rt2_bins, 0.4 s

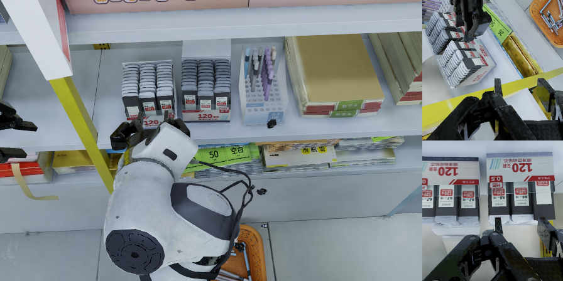R 419 121 125, 88 3 -47, -3 100 1, 46. L 327 315 210, 34 -56 -75, -61 48 -63, 46. Camera -3 33 718, 52 -3 -85, -6 -100 0

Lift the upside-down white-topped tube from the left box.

0 126 148 125 127 125 130 122 128 128 128 128 128 128 123
